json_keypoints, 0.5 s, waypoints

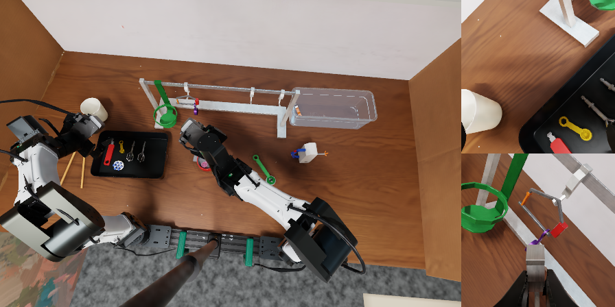R 338 79 208, 79 49 -36, 61 -63 48, 11. L 308 413 175, 72 -22 -65, -57 -74 -37, 93. Camera 17 -44 871, 34 2 -94, 10 -100 1
{"right": {"points": [242.8, 20.3, 251.1, 328.9, 88.7, 200.6, 347.4, 69.3, 215.2]}, "left": {"points": [221.2, 439.5, 253.1, 275.8, 371.0, 153.4, 339.9, 454.4, 195.7]}}

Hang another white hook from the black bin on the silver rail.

{"right": {"points": [284.7, 25.1, 289.3, 398.3, 38.1, 251.4, 398.8, 18.1, 251.3]}, "left": {"points": [248.1, 521.8, 186.5, 353.9, 469.6, 125.7, 350.4, 583.0, 128.3]}}
